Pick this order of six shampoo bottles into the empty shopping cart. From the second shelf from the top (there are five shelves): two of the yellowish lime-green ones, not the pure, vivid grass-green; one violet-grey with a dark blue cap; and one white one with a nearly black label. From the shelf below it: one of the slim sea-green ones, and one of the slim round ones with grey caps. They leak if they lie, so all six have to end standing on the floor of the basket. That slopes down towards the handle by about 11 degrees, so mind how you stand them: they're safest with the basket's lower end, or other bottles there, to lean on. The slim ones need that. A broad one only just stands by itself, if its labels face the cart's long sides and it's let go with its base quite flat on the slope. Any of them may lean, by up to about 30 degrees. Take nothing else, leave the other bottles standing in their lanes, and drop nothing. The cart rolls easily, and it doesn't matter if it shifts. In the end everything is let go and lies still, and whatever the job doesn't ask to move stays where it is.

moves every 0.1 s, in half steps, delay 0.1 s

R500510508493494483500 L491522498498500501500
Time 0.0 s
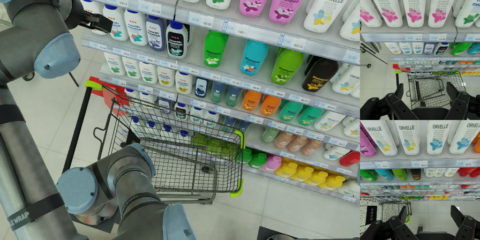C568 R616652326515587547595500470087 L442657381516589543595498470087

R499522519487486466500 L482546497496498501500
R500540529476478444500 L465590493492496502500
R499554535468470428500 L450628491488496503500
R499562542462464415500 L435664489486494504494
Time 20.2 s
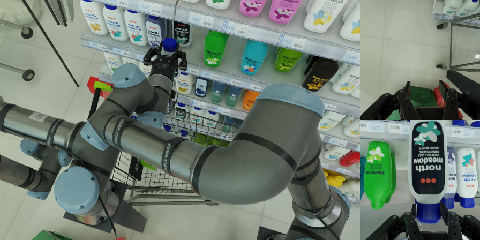C568 R490712406509522597400500509052 L349869349501600504599500485062

R515580440502406501490
R503608427504404501490
R493632415504404501490
R478660406504410501490
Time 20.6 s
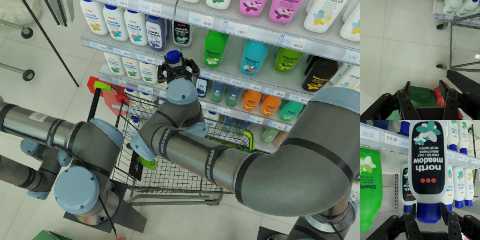C568 R491724400471522593404499470052 L349869349501600504599500485062

R467680403502416499490
R459698403502424499490
R454706407500430500490
R454712409500434500490
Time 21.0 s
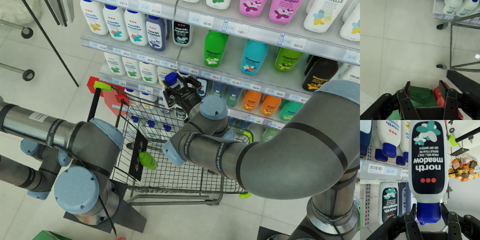C568 R487746389441521578420500440052 L349869349501600504599500485062

R455716411500438500490
R456718415500440500490
R458720416500442500490
R458722424500446500490
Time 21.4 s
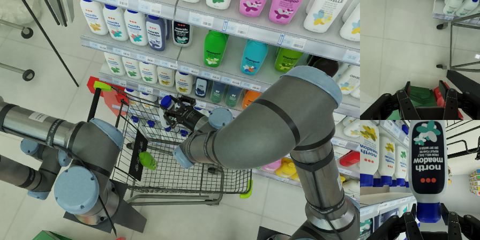C568 R481772379423522560439500421052 L349869349501600504599500485062

R462724430500448500490
R464728437500452500490
R466730445500454500490
R467732455500458500490
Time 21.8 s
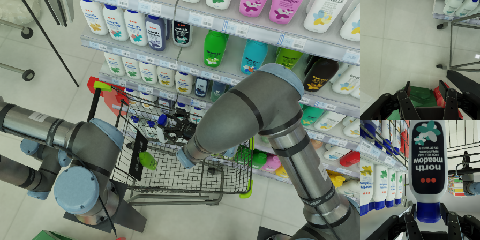C568 R476800371412522542457499410052 L349869349501600504599500485062

R467732461500460500490
R467734472499462498490
R468734480499466498490
R470724490499470498490
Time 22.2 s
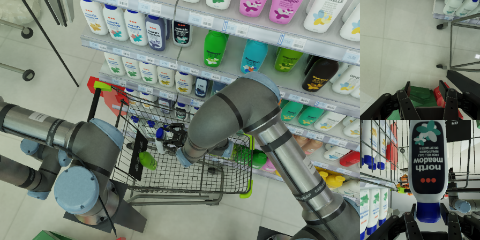C568 R472828367406522527472499404052 L349869349501600504599500485062

R470714498499474498490
R475678501499480498490
R480644503499484498490
R486596502499490498490
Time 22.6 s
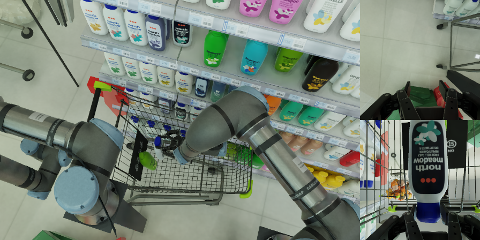C568 R468852367404523517482499402052 L349869349501600504599500485062

R492558502500494500490
R496530501
R498514501
R498506501
